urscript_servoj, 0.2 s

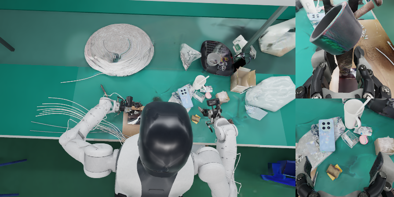R joints -119 -61 122 -134 -46 -14 50, 362 -353 192, 80 19 -57, 25 -97 2, 120. L joints 61 -45 -38 -82 80 -53 35, 334 88 123, 0 -98 -18, -100 0 0, 35. Camera 20 40 1330, 31 0 -95, 4 -100 1
servoj([-2.0765, -1.0562, 2.1348, -2.3301, -0.8073, -0.2469, 0.8696]) # right
rq_move(0) # right
servoj([1.0651, -0.7767, -0.6687, -1.4279, 1.3892, -0.9259, 0.6159]) # left
rq_move(181) # left

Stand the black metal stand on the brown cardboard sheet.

servoj([1.0653, -0.7810, -0.6637, -1.4145, 1.4015, -0.9211, 0.6293]) # left
rq_move(255) # left
